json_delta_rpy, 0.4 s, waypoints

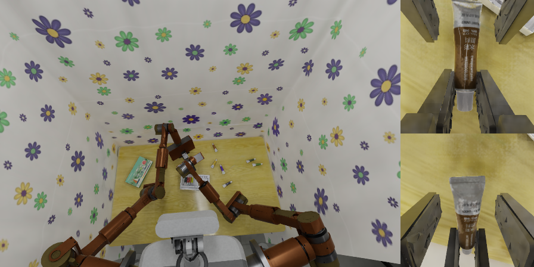R 463 15 77, 26 11 -96, -46 88 -3, 32. L 497 33 74, -31 -19 -93, -46 89 -3, 11. Camera 75 -36 1255, 45 -3 -89, -8 -100 -1

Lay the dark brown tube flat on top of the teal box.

{"right": {"position": {"x": -8.1, "y": -4.8, "z": 22.0}, "rotation": {"roll": -0.2, "pitch": -0.2, "yaw": -0.2}, "grip": 0.37}, "left": {"position": {"x": 0.1, "y": 0.0, "z": 0.0}, "rotation": {"roll": 0.1, "pitch": -0.2, "yaw": -0.1}, "grip": 0.06}}
